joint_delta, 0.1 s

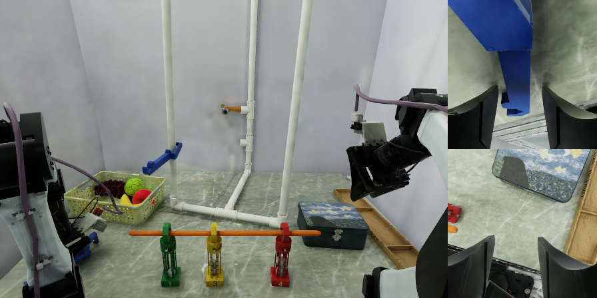R joints -21 49 65 -71 -24 -29, 182 -317 232, 64 19 -74, 29 -96 0, 45. L joints 33 81 38 -48 0 68, 135 436 15, 0 -1 -100, -56 -83 0, 47. Camera -321 -11 520, 94 3 -35, 3 -100 0

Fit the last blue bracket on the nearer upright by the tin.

R500500500500500500501 L501495488511499497499
